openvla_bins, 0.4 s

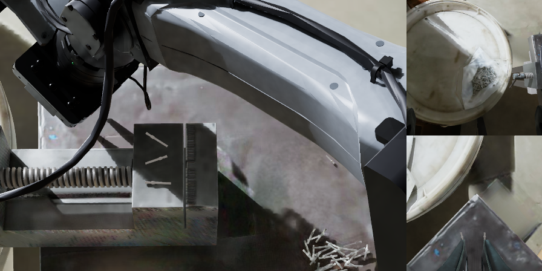R -114 -46 782, -32 20 93, 64 -68 36, 15. L -351 -59 478, 2 -2 100, 100 2 -2, 98. Camera 707, 1 -47 -88

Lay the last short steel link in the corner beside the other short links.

162 123 124 129 130 133 42 128 128 128 128 128 128 255
